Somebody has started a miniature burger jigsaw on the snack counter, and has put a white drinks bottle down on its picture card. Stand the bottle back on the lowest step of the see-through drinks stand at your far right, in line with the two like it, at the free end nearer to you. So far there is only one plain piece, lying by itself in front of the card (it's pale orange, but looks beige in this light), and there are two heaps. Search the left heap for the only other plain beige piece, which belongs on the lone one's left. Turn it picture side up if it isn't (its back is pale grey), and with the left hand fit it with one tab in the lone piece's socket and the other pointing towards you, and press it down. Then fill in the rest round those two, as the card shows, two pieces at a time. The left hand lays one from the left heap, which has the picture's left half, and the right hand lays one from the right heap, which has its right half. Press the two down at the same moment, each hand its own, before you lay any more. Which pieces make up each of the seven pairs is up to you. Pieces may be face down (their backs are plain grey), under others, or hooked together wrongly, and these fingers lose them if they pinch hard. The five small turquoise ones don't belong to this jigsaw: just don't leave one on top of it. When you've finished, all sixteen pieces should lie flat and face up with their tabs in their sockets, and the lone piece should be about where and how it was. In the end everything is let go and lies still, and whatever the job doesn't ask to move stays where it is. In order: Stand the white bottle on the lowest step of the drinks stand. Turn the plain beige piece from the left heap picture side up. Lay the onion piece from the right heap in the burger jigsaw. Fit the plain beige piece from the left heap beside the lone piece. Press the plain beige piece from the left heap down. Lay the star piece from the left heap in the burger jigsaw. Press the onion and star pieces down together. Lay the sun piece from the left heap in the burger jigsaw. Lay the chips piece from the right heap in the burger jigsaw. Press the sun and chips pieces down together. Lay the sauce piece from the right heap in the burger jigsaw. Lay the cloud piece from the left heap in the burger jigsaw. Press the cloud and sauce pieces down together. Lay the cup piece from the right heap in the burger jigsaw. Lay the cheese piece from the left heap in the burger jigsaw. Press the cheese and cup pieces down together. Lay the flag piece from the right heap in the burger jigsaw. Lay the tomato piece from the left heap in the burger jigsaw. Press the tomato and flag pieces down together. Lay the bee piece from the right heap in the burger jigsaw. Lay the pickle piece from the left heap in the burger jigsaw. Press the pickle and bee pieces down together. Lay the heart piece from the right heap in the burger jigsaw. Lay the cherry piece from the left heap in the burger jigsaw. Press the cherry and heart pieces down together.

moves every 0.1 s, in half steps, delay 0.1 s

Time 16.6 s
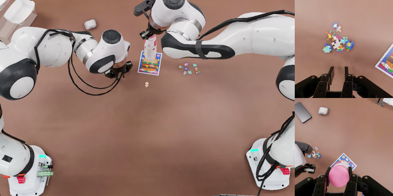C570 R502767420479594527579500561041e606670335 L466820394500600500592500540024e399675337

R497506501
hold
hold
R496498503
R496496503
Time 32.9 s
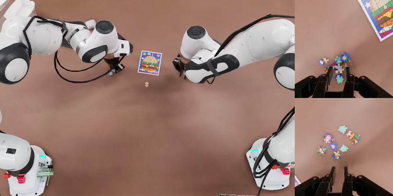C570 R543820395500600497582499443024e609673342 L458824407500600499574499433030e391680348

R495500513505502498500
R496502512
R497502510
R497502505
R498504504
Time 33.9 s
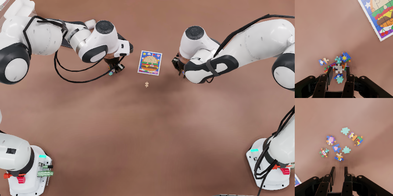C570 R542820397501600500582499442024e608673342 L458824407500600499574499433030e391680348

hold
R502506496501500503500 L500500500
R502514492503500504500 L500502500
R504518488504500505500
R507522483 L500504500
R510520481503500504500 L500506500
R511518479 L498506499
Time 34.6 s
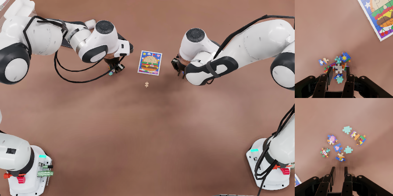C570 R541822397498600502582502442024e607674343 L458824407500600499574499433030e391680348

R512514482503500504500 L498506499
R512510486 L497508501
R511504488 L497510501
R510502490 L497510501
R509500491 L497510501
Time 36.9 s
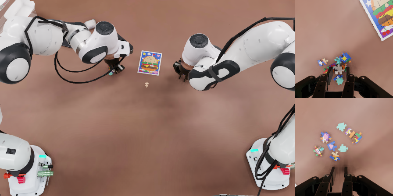C570 R543825394496600503582505442024e607674343 L458826407500600499574499433030e391681349

hold
R497502501 L500500500502500501490
R498506499 L500500500502500501490
R497508501 L500500500500500500491
R497510501
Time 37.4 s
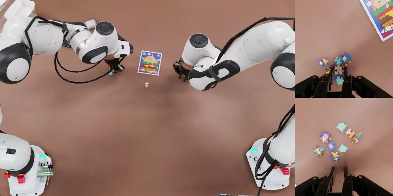C570 R543825394496600503582505442024e607674343 L458826407500600500574500433020e391681349

R497512501
R496514500
R495516497
R495518497
R495518497 L500494500
R496516500 L500490500
R496516500 L500484500
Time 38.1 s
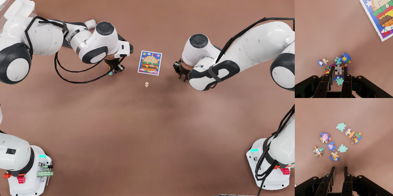C570 R543825394497600503581505442024e607674343 L458826407500600500574500433020e391681349

R496516500 L500478500
R494516499 L498480499
R493514501 L499480497
R493514501 L498482495
R493514501 L497482494
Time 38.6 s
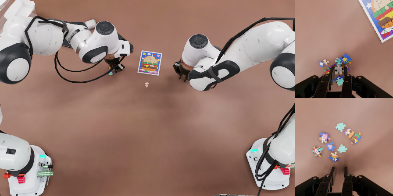C570 R543825394497600503581504442024e607674343 L458825408500600500574500433020e391681349

R493514501 L497482494
R493514501 L497482494
R493514501 L497482494
R493514501 L497484494
R493514501 L496490491
R493514501 L496494491
R493514501 L495500493
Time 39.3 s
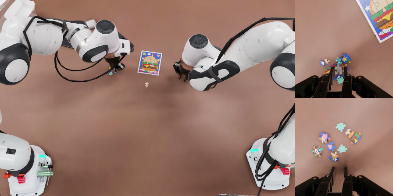C570 R543825394497600503582504442024e607674343 L459823408500600500575501433020e391680348

R493514501 L494502494
R493514501 L496504495
R493514501
R493514501
R493514501
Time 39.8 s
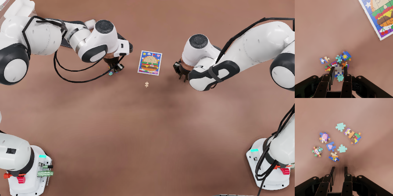C570 R543825394497600503582504442024e607674343 L458823407499600499575500433020e391680347

R493514501 L504498502
R493514501
R493514501
R493514501
R493514501
R493514501
R493504501 L506498485501510498500
R493494501 L512496470501518498500
R493484501 L520498445501528498500
R493474501 L524500425502532501500
R493468510499490502500 L519508435502528501500
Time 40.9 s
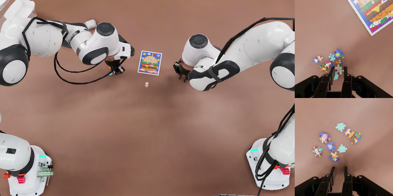C570 R543825394497600503581504442024e607674343 L460823402500600498568498427020e391679346

R493462517499478502500 L510516451504522502500
R493464542499458502500 L502514479506516501500
R494466567498442504500 L499512497506510501500
R491478584498432504500 L498506508508506502500
R487492593497428505500 L499504511508506502500
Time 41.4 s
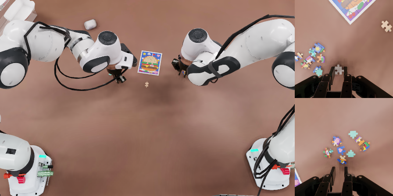C570 R542821400497600504591505460024e608674344 L462824393501600496561496421020e392677345

R483514575495444504500 L498504512507504504500
R481530553495458504500 L497504510507504504500
R479530530495474504500 L497504510505502503500
R480520512495484504500 L499504506
R484506505498490504500 L500504504
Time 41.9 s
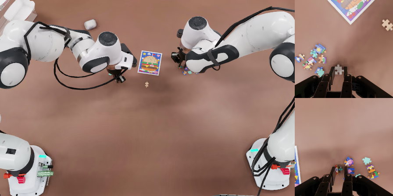C570 R542823411495600502599505486024e610679351 L462824394500600498558499419020e392677345

R486496504498492504500 L502502501
R490492506498492504500
R490492506498494504500
R494494506
R498498504
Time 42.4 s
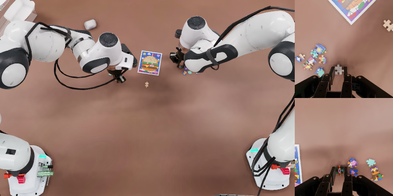C570 R541823411494600502599506489024e610680353 L462825394500600499559500419020e392678345

hold
R497504496
R496504495
R496502495
hold
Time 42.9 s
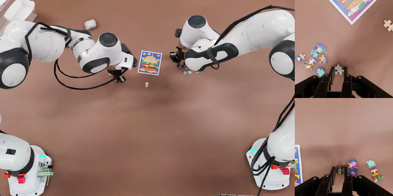C570 R541823412494600501599506490024e611680353 L462825394500600499559500419020e392678345

hold
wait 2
L502500501500500500507
L502500501500500500507
L502502501500500500507
hold
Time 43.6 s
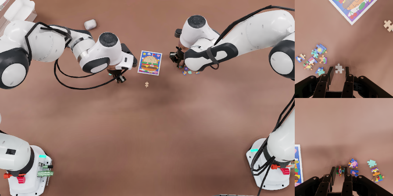C570 R540823412494600500599506489024e611680353 L462825394500600500559500419027e392678345

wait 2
R500498496 L500492500
R500496496 L500482500
R500496496 L500484500
R502496496 L499486497
R502496496 L498480495500512500515
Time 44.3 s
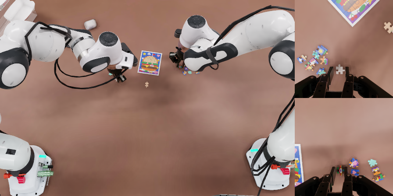C570 R540823411493600500599507489024e610680353 L463824395500600500559500419027e392677344

R504496497 L497474494499524502515
R504496497 L497470494499546502513
R504496497 L491468495499564502500
R504496497 L486468497499578502500
R504496497 L483472498498586504500
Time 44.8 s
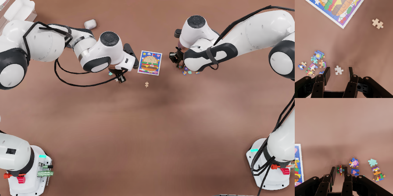C570 R540823411493600500599507489024e610680353 L464822395501600501541501409042e391677344

R504496497 L481476497498594504500
R504496497 L481478497498600504500
R504498497 L484482496496606503500
R504498497 L485486494496608503500
R504500497 L488490493495610502491
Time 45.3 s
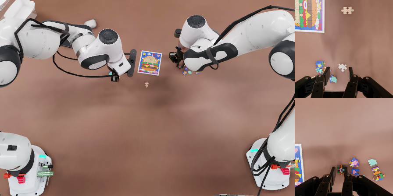C570 R540823411494600500599506489024e610680353 L463818396501600502482502402042e387676345

R504502497 L490498493494610499491
L495504488479600480492
L499508486461590463500
L500512487441562446500
L507510490424538434500
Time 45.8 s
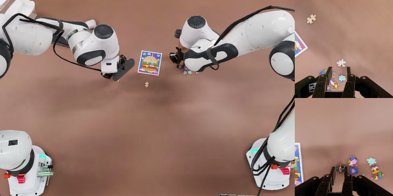C570 R540823411494600500599506489024e610680353 L461817395505600493427499432033e378679349

L520508493416518428500
L536504492413508426500
L547500489414502427500
L554494488419500427500
L556488489436500438500
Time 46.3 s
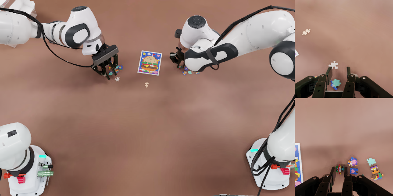C570 R540823411494600500599506489024e610680353 L457821395532580449420495441033e356702365

L551480493449498448500
L543470496466498461500
L536460497479500471500
L528464499489502478500
L523470494494502481500
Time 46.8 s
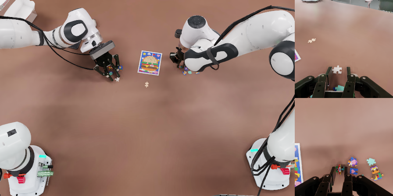C570 R540823411494600500599506489024e610680353 L460824394546559433420495440033e351723371

L522476493493502483500
L520480493493502483500
L521482491493502483500
L520484493493502483500
L520484493493502483500
L519484494495502484500
L519484494495502484500
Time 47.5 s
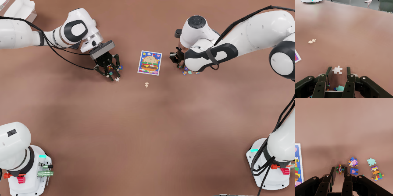C570 R540823411494600500599506489024e610680353 L461824394547558433420496441033e351724371

L519484494495502484500
L519484494494500486500
L519484494494500486500
L518484496494500486500
L513486498497500489500
L507490499497502494500
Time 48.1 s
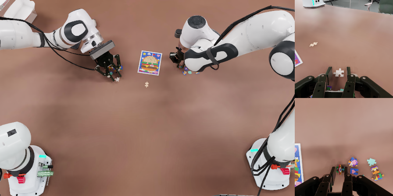C570 R540823411494600500599506489024e610680353 L462824394549554432419499441033e351725371

L503490499
L503492499
L503494499
hold
hold
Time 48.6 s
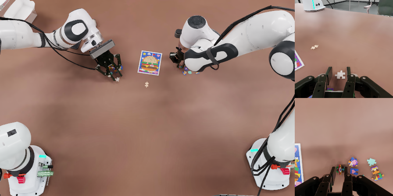C570 R540823411494600500599506489024e610680353 L463822394550552431419500441033e351725372

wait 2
R500502500 L498502499
R500504500 L498504499
R499508502 L498506499
R499510502 L498510499
R499510502 L498512499
R497512501 L498514499
R496512503 L500514500
R496512503 L500516500501502503500
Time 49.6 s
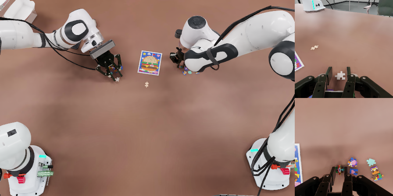C570 R541823411494600501599506489024e610680353 L464822393550552431419500442033e351726372

R496510503 L499518502
R496510503 L499518502
R496510503 L498520504
R496510503 L496520503
R496508503 L496518503
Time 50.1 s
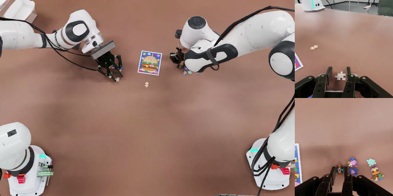C570 R541824411494600501599506489024e610680353 L464823393550552430419500442033e352726372

R495506504 L496516503
R497502505 L496514503
R496498507 L495514504
R496498507 L495512504
R497498505 L496510503
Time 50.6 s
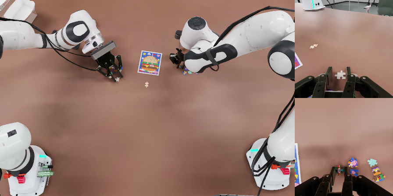C570 R540825411493600500599507489024e610681353 L464824393550552430419500442033e352727372

L496508503
L496508503
L496508503
L496508503
L496508503
L496508503
L496508503
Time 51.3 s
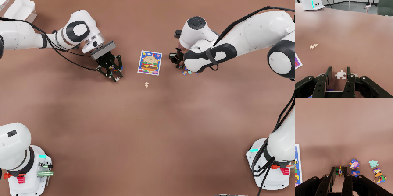C570 R540825411493600501599507489024e610681354 L464824393549552430418500442033e353727372

L496508503
L496508503
R501500498500502500493 L496506503502502501490
R501500498500502500493 L496502503502502501490
R501500498500502500494 L496502503502500501491
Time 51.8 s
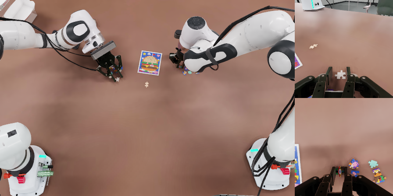C570 R540825411494600500599507490020e610681354 L464824393549552430418500442027e353727372

hold
hold
hold
hold
hold
R501494498 L502498501
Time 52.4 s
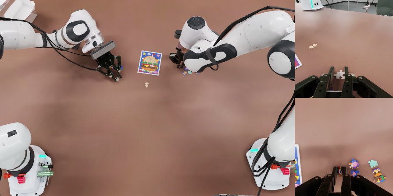C570 R540825411494600500599506489017e610681354 L464824393549552430418499443023e353727372

R501490498 L502492501
R501484498 L502484501
R501478498 L502476501
R501478498 L500476500
R503480499 L500476500
R503480499 L498476499
R504482497 L499476497
R504482497 L499476497
R504482497 L499476497
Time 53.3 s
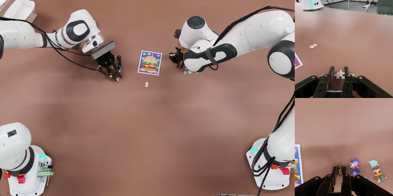C570 R540824411494600501599507489017e610681353 L464824394549553430418500443023e353727372

R504484497 L497476496
R504488497 L497478494
R505494496 L496484491
R503500495 L495490488
R504504493 L497494489
